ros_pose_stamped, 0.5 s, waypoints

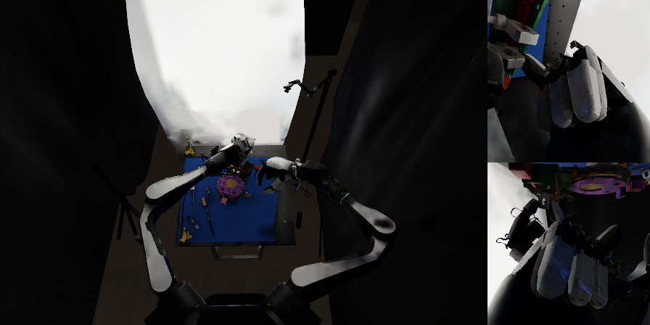R 395 -99 168, -53 82 -19, -85 -53 6, 21, tips 47 98 66, 49 50 71, 27 75 4, 40 74 -11, 54 71 -26. L 545 -18 120, -26 -37 -89, 93 -34 -13, 21, tips 30 -98 70, 28 -53 73, 13 -73 13, 26 -76 -3, 41 -77 -15. Camera -139 -24 1206, 53 0 -85, 0 -100 0
right_pose: {position: {x: 0.3955, y: -0.0991, z: 0.1677}, orientation: {x: -0.665, y: 0.390, z: 0.568, w: 0.287}}
right_gripper: {position: 0.0215}
right_thumb: {thumb_x: 0.0469, thumb_y: 0.0980, thumb_z: 0.0656}
right_index: {index_x: 0.0490, index_y: 0.0499, index_z: 0.0708}
right_middle: {middle_x: 0.0272, middle_y: 0.0748, middle_z: 0.0035}
right_ring: {ring_x: 0.0402, ring_y: 0.0744, ring_z: -0.0109}
right_little: {little_x: 0.0539, little_y: 0.0710, little_z: -0.0258}
left_pose: {position: {x: 0.5448, y: -0.0182, z: 0.1203}, orientation: {x: 0.788, y: 0.570, z: -0.219, w: 0.076}}
left_gripper: {position: 0.0208}
left_thumb: {thumb_x: 0.0305, thumb_y: -0.0980, thumb_z: 0.0704}
left_index: {index_x: 0.0281, index_y: -0.0531, index_z: 0.0730}
left_middle: {middle_x: 0.0132, middle_y: -0.0729, middle_z: 0.0135}
left_ring: {ring_x: 0.0263, ring_y: -0.0762, ring_z: -0.0025}
left_little: {little_x: 0.0414, little_y: -0.0769, little_z: -0.0145}

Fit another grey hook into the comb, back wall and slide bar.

right_pose: {position: {x: 0.3946, y: -0.0983, z: 0.1670}, orientation: {x: -0.665, y: 0.393, z: 0.568, w: 0.285}}
right_gripper: {position: 0.0276}
right_thumb: {thumb_x: 0.0469, thumb_y: 0.0973, thumb_z: 0.0654}
right_index: {index_x: 0.0490, index_y: 0.0506, index_z: 0.0705}
left_pose: {position: {x: 0.5468, y: -0.0182, z: 0.1183}, orientation: {x: 0.790, y: 0.567, z: -0.220, w: 0.078}}
left_gripper: {position: 0.0000}
left_thumb: {thumb_x: 0.0304, thumb_y: -0.0987, thumb_z: 0.0706}
left_index: {index_x: 0.0281, index_y: -0.0525, index_z: 0.0732}
left_middle: {middle_x: 0.0132, middle_y: -0.0729, middle_z: 0.0134}
